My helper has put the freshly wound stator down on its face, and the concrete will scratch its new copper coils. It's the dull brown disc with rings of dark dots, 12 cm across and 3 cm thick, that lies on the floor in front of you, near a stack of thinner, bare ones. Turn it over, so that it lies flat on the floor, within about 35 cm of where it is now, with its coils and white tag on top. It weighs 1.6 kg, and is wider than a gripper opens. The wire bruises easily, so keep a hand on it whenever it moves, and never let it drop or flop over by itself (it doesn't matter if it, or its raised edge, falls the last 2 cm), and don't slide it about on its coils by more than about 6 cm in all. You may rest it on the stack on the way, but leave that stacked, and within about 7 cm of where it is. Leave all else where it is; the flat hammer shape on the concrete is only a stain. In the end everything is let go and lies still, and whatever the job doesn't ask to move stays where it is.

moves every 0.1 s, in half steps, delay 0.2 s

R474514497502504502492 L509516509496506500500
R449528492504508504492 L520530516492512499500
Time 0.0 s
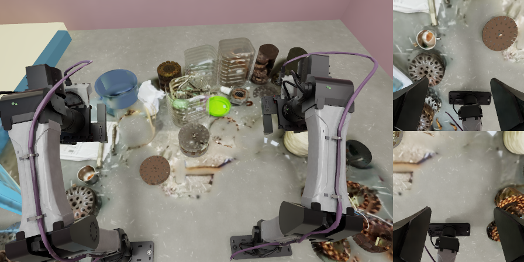C555 R565637346499588547600499504087 L426635336497589545600500507087

R429536488507512507494 L526542523490516499500
R425526490515518506490 L527546529490518499500
R428520494519524506491 L524546533490518499500
R432520498521526508494 L524544533492518499500
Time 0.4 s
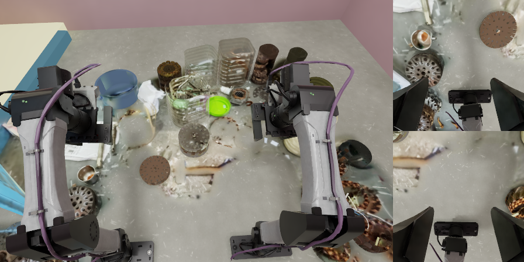C555 R556644344496590544600502505078 L429640337500591541600499501087

R433524503519528510490 L525544531492520497500
R435528505519530512490 L527544529492520497500
R435526505521530512494 L527542529492522497500
R433526505523530515490 L531544528491522495500
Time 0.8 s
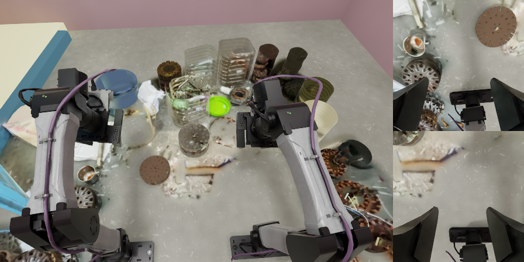C555 R543651341496588547600505499064 L432647341504594534600499493087

R431526504522530517490 L531546526491522493500
R433524507524530517493 L532546524491522493500
R433526509524532521488 L534546522491522493500
R433526509524532523489 L534544522491524491500
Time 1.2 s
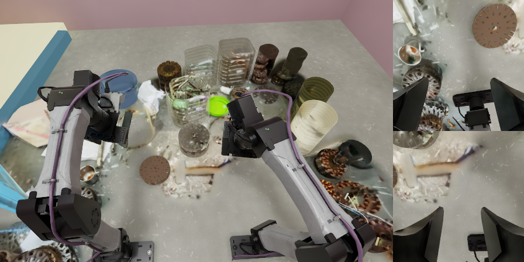C555 R531658339495586551599510492052 L435654344507596528599498483087

R432524510523532525493 L534544520489522491500
R430524510525530527488 L532546518489522491500
R430526510525530529488 L532548516489522491500
R430526510525530531493 L533546514489524491500
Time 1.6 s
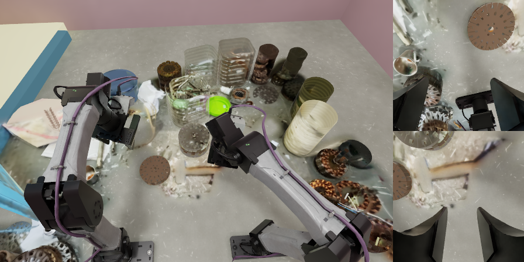C555 R519667337494583556597518484039 L439661347511597522596495474087

R430524512524532535488 L533546514487524490500
R428524514524532539488 L533548512487524488500
R432522514522530537492 L531546510487522488500
R430528514522528541490 L531548508487524488500
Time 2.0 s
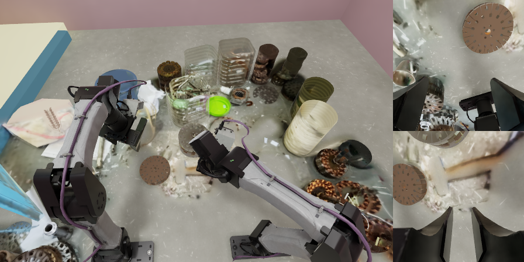C555 R508675334490578561592530477022 L442667350514598516593492465087

R428532514519528542490 L533550508485526488500
R442526514518524538494 L530544503485522488500
R438526515515524542492 L530548503485524488500
R432526514517526548492 L530550503483526488500
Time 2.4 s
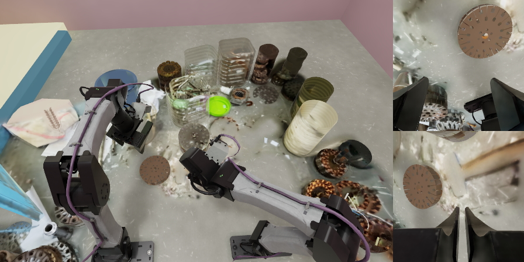C555 R499683333484573567584545470008 L445674352518598508589487456087

R446516514514520540500 L528538501487522488500
R446518512513520544500 L530542501485524488500
R444514516514522550500 L528540501485524486500
R441528509512520556500 L530548501484528484500
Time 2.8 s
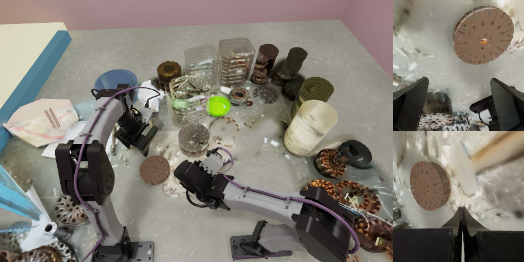C555 R491691332479568570574558466000 L447682353521598499583482448087

R441534507508520557500 L530552501482530484500
R442520512507520561500 L530546501484530484500
R442504514507518563500 L528538501486528484500
R450490513508514555500 L524526499488522485500
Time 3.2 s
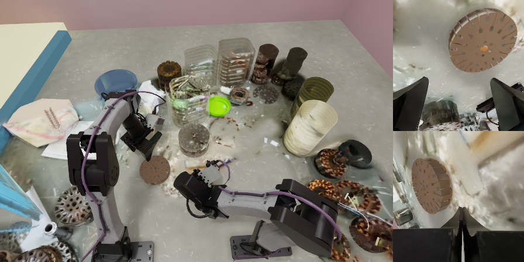C555 R485701331472564572559571461000 L450691353524596488576474440087

R456484511507512545500 L521520494489516487500
R461482510506508537500 L519516492491510489500
R467488506505506531500 L519516490493506491500
R477496503503506525500 L519518490493504491500
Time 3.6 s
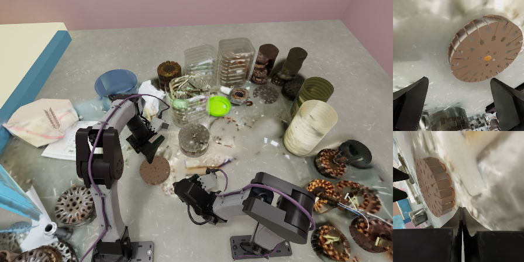C555 R480705332465557574542581458000 L451697354525595482568469434087

R482500500504504521500 L520522486491504491500
R482500498504502519500 L518526480489504491500
R484500498502502516500 L519528478487502492500
R484498500502502516500 L516524480489502493500
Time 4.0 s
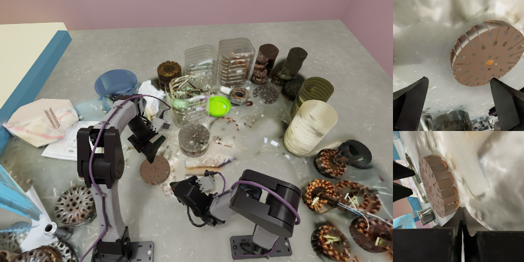C555 R477707332461554575534584457000 L452699355526595483567470432087

R486494500502502514500 L516518482489502493500
R490492499503502510500 L514512479489502493500
R492490497501500508500 L514510479489502493500
R494492497501500506500 L515510477489500493500
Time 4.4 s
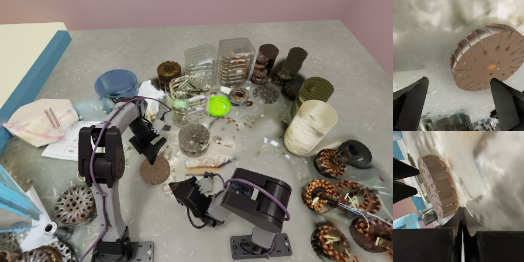C555 R476708332460552575530585457000 L452701355526595483566470432087

R494492497501500506500 L515510477487500492500
R494492497501500506500 L512508481489500495500
R496494498 L508502485491500495500
R498498498 L504496486494500497500
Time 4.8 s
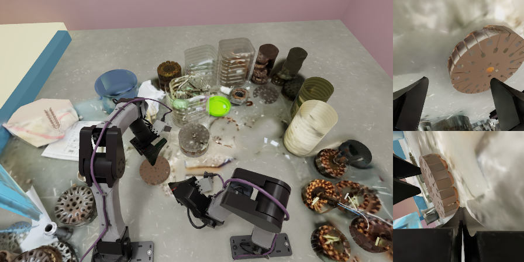C555 R476707332459551576529586458000 L453702354528594481566467432087

L501492488
L499494488
L497494490
L497494492
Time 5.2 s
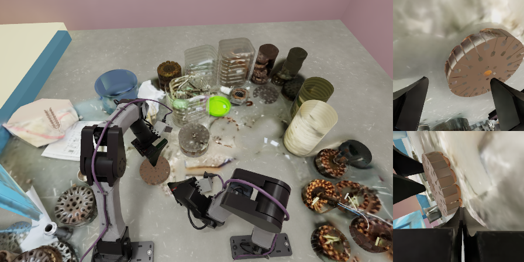C555 R475707332458550576527587458000 L454703353529593480565465432087

L496496496
L498496498
L498496500
L498496502
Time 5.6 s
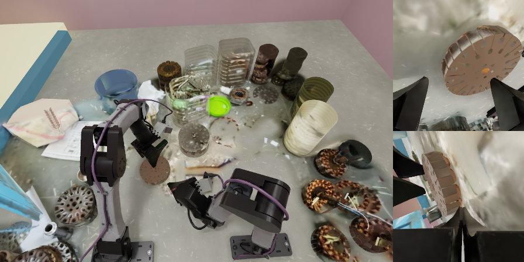C555 R475707332458550576527587458000 L454703352529593478565464433087

L498496502
L498496504
L500496502
L500496502
L500496502
L498496502
L500496502
R493502505 L505506494
R487502509 L510512487
R481502512 L512516485500500500500
R476492513 L514514500
R474490517 L513514512510500499500
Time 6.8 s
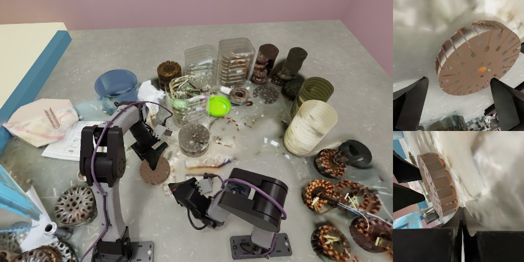C555 R476709332459551575529586457000 L454704348529592474565461434087

R476492519 L512514515512498499500
R480492518 L510510517512498499500
R480490518 L512508517512496499500
R482492518 L515508514510496499500
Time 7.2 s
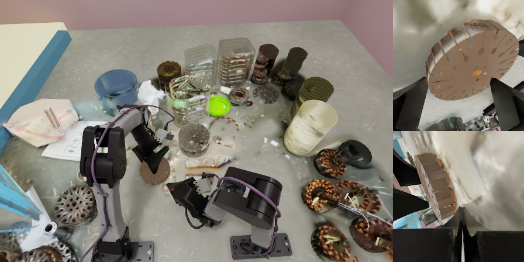C555 R474710333459551575528586457000 L455705346529592473564460434087

R480492520 L517508512508496499500
R480492520 L519508510508496499500
R484492516 L517508512508496499500
R488492515 L517508512506498497500
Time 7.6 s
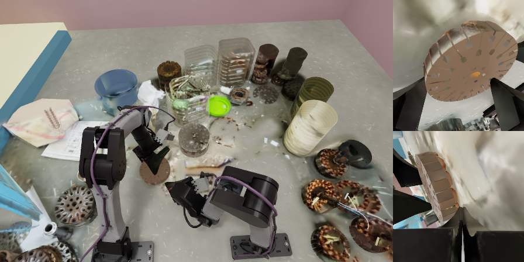C555 R472710333458551576527586457000 L456705345528592474564462433087

R490492513 L517508512506498497500
R490492513 L517508512506498497500
R490492513 L517508512506498497500
R493494511 L517508512504498496500
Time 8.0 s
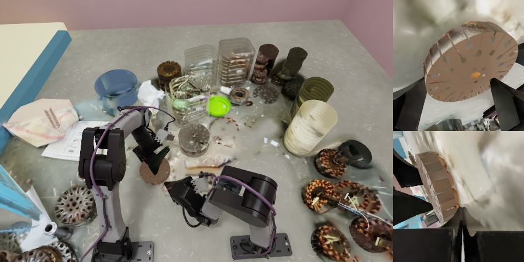C555 R471710334458550576527586458000 L456705345528593475564463433087

R495498506 L515506512504498496500
R495498506 L515506510504498496500
R495498506 L513506510505500494500
R495496506 L513506508503500494500
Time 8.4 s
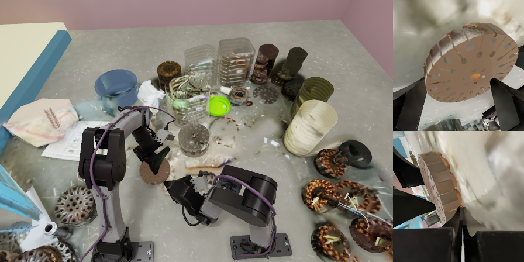C555 R471709335458550576527587458000 L456706346527593476566464434087

R495496506 L511506507503502494500
R495496506 L511506507503502494500
R495496506 L511504505503502494500
R495496506 L509504505
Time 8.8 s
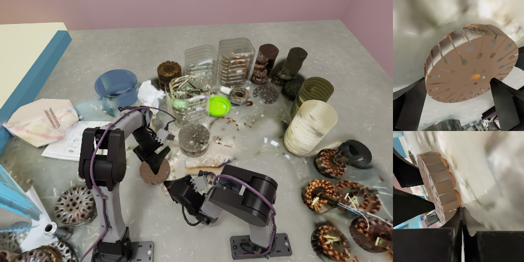C555 R471709335458550575528586458000 L456706346527593476566464434087

R495494506 L511504505
R495494506 L511504505
R495494506 L511504505
R495494506 L509504505
R495494506 L511504505
R495494506 L509504505
R495494506 L509504505
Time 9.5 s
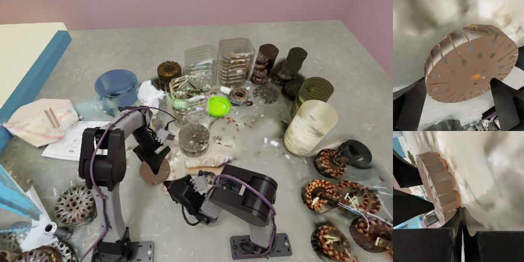C555 R471710335458551575528586458000 L456706346527593476566464434087

R495494506 L511498513
R495494506 L510494519
R495494506 L510494519
R495494506 L512496521
R497492506 L507500509
R498492504 L504504498
R498492504 L503506494
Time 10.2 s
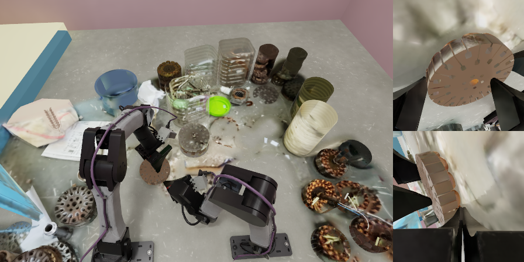C555 R471710335458551575529586457000 L459705348530593479565465432087

R498492504 L499504492494500501500
R498494504 L499504492492500501500
R498494504 L499504492492500501500
R498492504 L499504492492500501500
R498492504 L499504492492500501500
R498492504 L499504492494500501500
R498492504 L499504492494500501500
R498492504 L499504492494500501500
R498494504 L499504492494500501500
R498494504 L499504492
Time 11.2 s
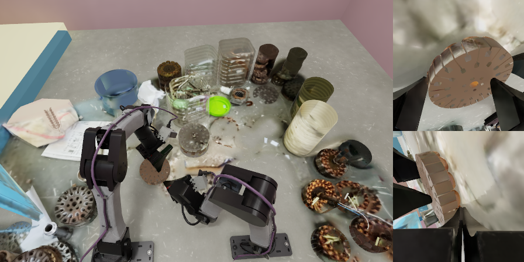C555 R471710335458551575529586457000 L459706349530593480564465432087

R498492504 L497504492
R498492504 L497504492
R498492504 L497504492
R498494504 L506500479488498499500
R498494504 L516498466480498496500
R498492504 L519500460476498495495
R498492504 L519502456477498493495
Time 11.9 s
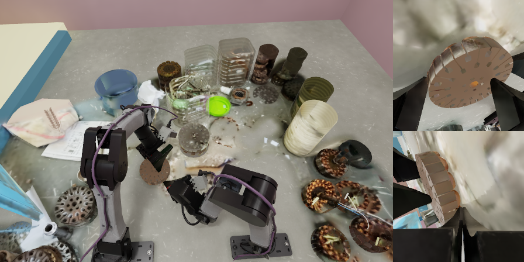C555 R471710335458551575529586457000 L459706349530593479564464432087

R498494504 L517508460478498496489
R498492504 L516512462480500496491
R498492504 L514516467484502498488
R498494504 L511518471486502500491
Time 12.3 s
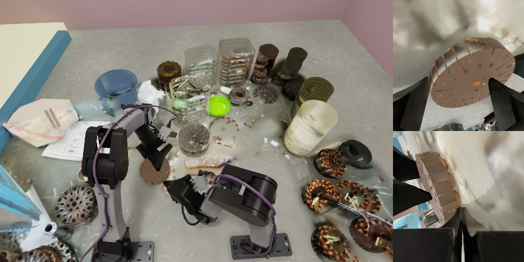C555 R471710335458551575529586457000 L459706350528593479565465432081

R498494504 L509520475488502501492
R498492504 L509520477490502501492
R498492504 L509518473492502503490
R498492504 L511514471493502505490
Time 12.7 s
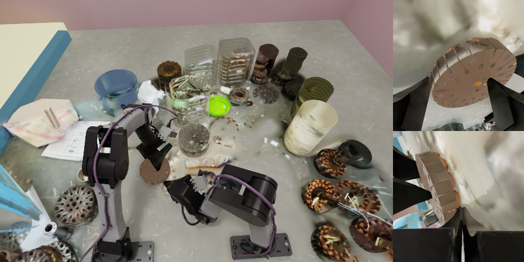C555 R471710335458551575529586457000 L459706350528594478565465433079

R498494504 L512512469495502508490
R498494504 L512510465497502510490
R498492504 L514508465499502512490
R498492504 L514506467499502512490
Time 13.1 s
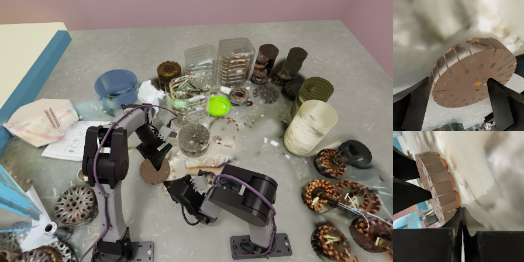C555 R471710335458551575529586457000 L459706350528594479565465432079

R498494504 L512508467497500510490
R498492504 L512510467493498509490
R498492504 L510510467493498507490
R498494504 L510512465491498507490
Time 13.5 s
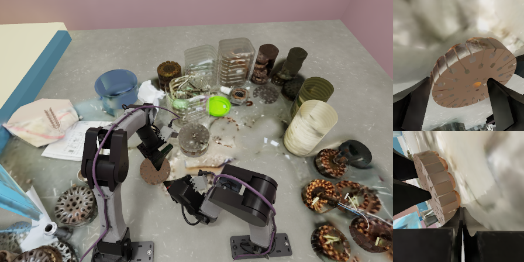C555 R471710335458551575529586457000 L459705350526595481564469430079

R498492504 L510512465491498507490
R498494504 L510512467491498507490
R498494504 L510512465491498507490
R498494504 L510512465491498507490
R498492504 L510512465491498507490
R498492504 L510512465491498507490
R498492504 L510512465491498507490
R498492504 L510512465491498507490
R498492504 L510512467491498507490
R498494504 L510512465491498507490
R498494504 L510512465491498507490
R502490498 L512516463491498507490
R509488493 L516520466491500507490
R515480488497498488500 L516516464495498511490
R524472483491494475500 L517514460496498514490
R547458477486490464500 L517512460500498516490
R500500500500500500500 L500500500500500500494
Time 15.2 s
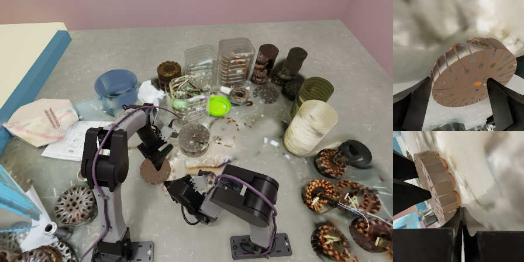C555 R471709335459553574531585457000 L459706350525595482564469430077

R500500500500500500500 L500500500500500500495
R501526492 L494510503494500499495
R512504485499498494500 L494510501
R516508484497498492500 L494510501
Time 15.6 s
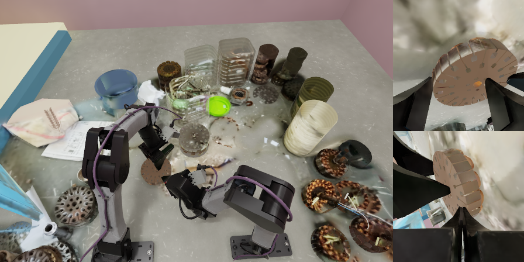C555 R469703337458552575530585457000 L460705350524595482564471429073

R516508484497498492500 L494508499
R516508484497498494500 L494508501
R516508484497498494500 L494508499
R516508484497498494500 L494508499
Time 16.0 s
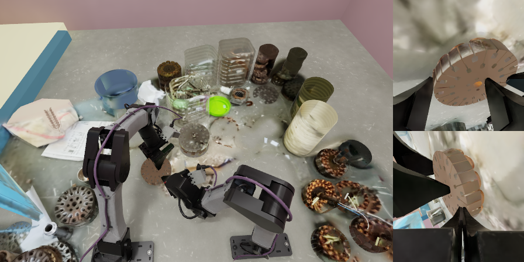C555 R469703337459552574531585457000 L460705350524595481564470429072

R514508483499498494500 L494508499
R512508487 L494508499
R509508491 L494508499
R507508493 L494508499
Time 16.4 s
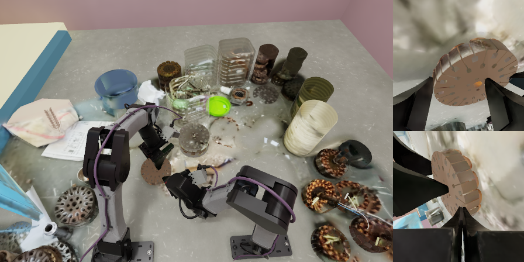C555 R470703336459554574532584457000 L460705350524595481564470429072

R505508494 L494508499
R505508494 L494508499
R502506496 L494508499
R502506496 L494508499
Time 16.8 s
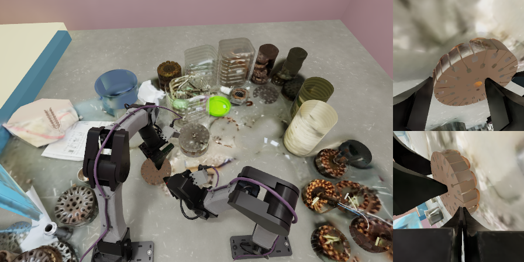C555 R471703336459554574532584457000 L460705350524595481564470429072

R502506496 L494508499
R502506496 L494508501
R505502492 L496506500498498498509
R509496491 L496504498498498498509
R518486486 L492504495498494498513
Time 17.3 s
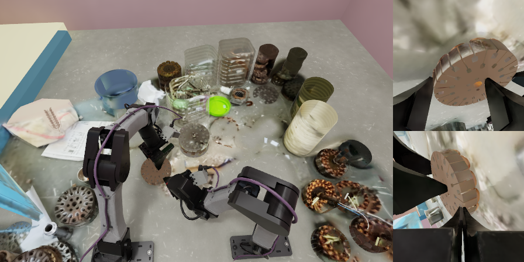C555 R471703336459553574532584457000 L460705350524595481564470429072

R519468490 L485500494498490502508
R528440499503502508500 L477502491498492502505
R540430504503502508500 L471504491498492504500
R547440513497498494500 L469506486498492504500
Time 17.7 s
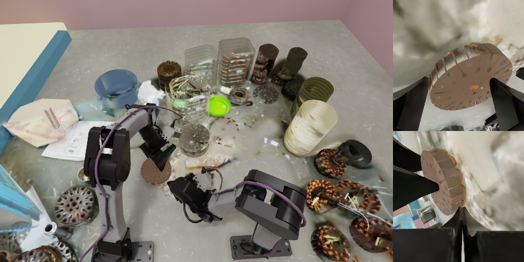C555 R476703332461557572537582456000 L462706350528594480563466430086

R548452523491494477500 L472508483498494504500
R557462531482488466500 L472506483498494504500
R557454533476482463500 L472508483498494504500
R565448527475478473500 L472508483498494504500
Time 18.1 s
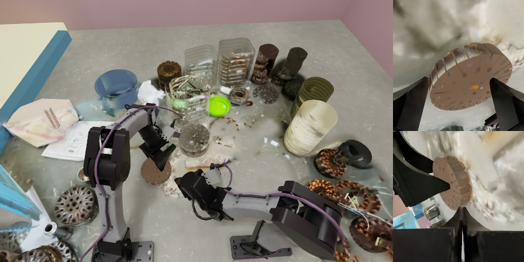C555 R484696333464560572541579455000 L462706350528594480563466430086

R568450520474476479500 L472508483497494506500
R565456509476474483500 L472508483497494506500
R561450509477474491500 L472508483495494506500
R557440512482474498500 L472506483495494506500
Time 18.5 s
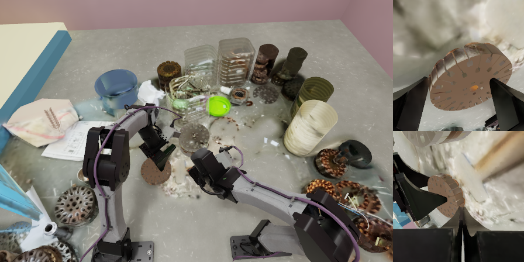C555 R497690339471573563555566448000 L462706350529594481563467430086

R557434514485476504500 L472506483495494506500
R555428514491476509500 L472506483495494506500
R555426516492476513500 L472508483495494506500
R555424516496478516500 L472508483495494506500
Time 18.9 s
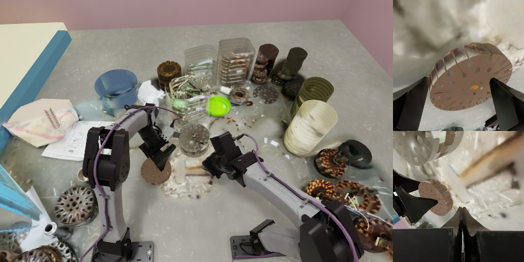C555 R509686341472581551561556445000 L462706350529594481563467430086

R554422518500478518500 L472506483495494506500
R554424518502480520500 L472506483495494506500
R552428520504480521500 L472508483495494506500
R554430520506482521500 L472506483495494506500
